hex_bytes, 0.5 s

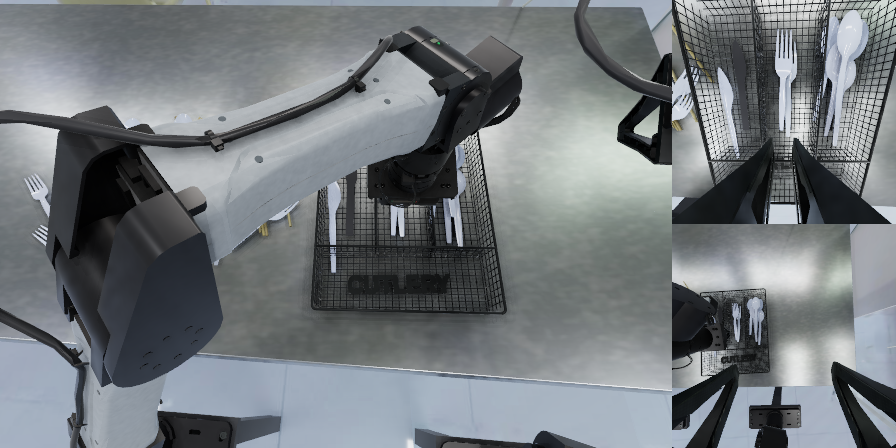R 264 241 189, 3 87 49, 100 1 -7, 98. L 70 461 266, -1 98 20, 100 1 -3, 21. Camera 560, -4 90 43, 100 5 0

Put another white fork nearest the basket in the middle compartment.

8008008008008008000008027FD7F97F98067FFC4A
